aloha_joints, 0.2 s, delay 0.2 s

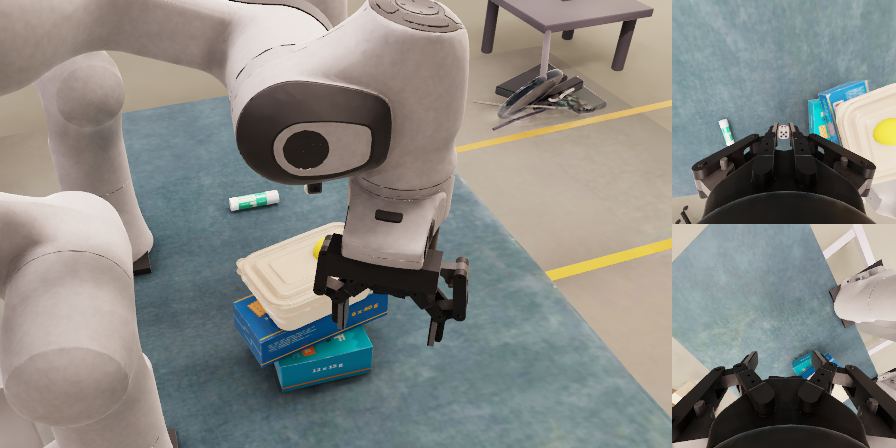R joints -2 -48 -11 -162 -7 114 69, 289 -310 274, 0 3 -100, -86 51 2, 83. L joints 15 -31 -44 -159 -28 131 -42, 324 95 187, -1 1 -100, -13 -99 -1, 16. Camera 91 -769 783, 24 76 -61, 96 -29 1
[0.267, -0.545, -0.771, -2.770, -0.487, 2.284, -0.741, 0.19, -0.035, -0.834, -0.184, -2.819, -0.115, 1.985, 1.209, 0.98]

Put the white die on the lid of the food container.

[0.134, -0.697, -0.886, -2.600, -0.589, 2.037, -1.161, 0.00, -0.056, -0.874, -0.180, -2.821, -0.151, 1.954, 1.195, 0.98]
